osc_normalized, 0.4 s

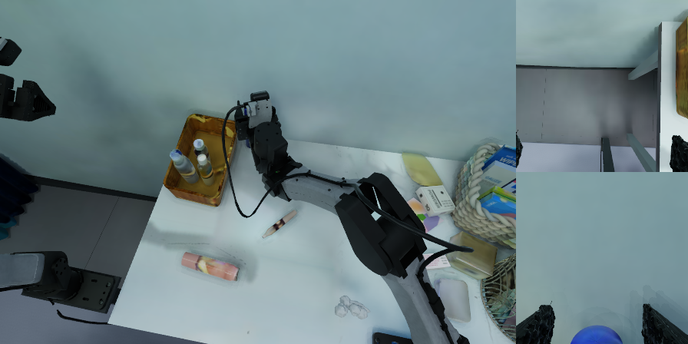R 496 62 176, 91 41 3, 41 -91 -1, 57. L 275 446 323, 49 1 -87, 2 -100 1, 94. Camera -5 -52 710, 49 9 -87, 18 -98 0

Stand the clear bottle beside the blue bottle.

[-0.218, 0.044, 0.158, -0.003, 0.017, 0.111, -0.22, 0.000, 0.000, 0.000, 0.000, 0.000, 0.000, -1.00]
